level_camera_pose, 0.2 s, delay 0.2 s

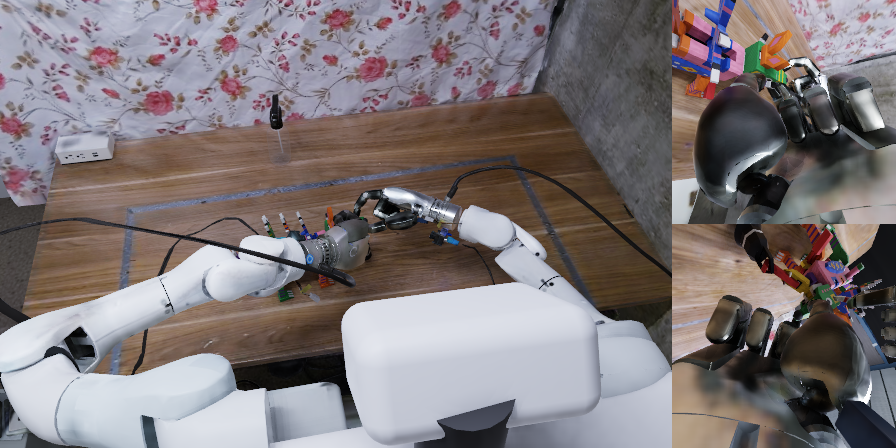R 52 916 730, -88 34 -32, 35 1 -94, 20, tips 3 -157 237, 3 -186 239, 9 -149 145, 31 -152 139, 49 -153 126. L 7 897 673, -15 60 78, 96 -11 27, 5, tips -28 163 220, -28 178 218, -17 158 128, 3 162 122, 21 171 111. Camera 1060, 0 78 62, 100 0 0
R513729433412534468535501406020t500500500i500500500m500500500r500500500l500500500 L502724418485560578596489527005t500500500i500500500m500500500r500500500l500500500

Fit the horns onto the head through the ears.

R513729432412534468535501406000 L501726419481547586596491526000
